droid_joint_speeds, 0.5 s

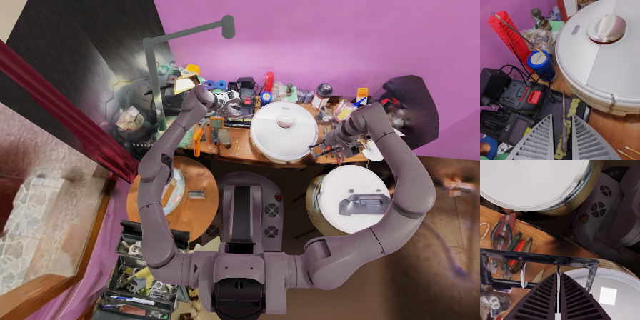R joints 50 -59 -140 -89 -94 68 -28, 518 -377 341, 14 12 -98, -48 88 4, 4. L joints 10 26 65 -64 -15 41 -58, 728 22 314, 33 -47 -82, -93 -30 -21, 24. Camera 41 -7 1407, 36 1 -93, 2 -100 -1

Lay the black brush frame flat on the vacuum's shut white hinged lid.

[-0.23, 0.61, 0.23, 0.28, 0.94, 0.04, 0.68, 1.00, -0.06, 0.07, -0.02, -0.17, -0.02, 0.14, -0.04, 0.78]
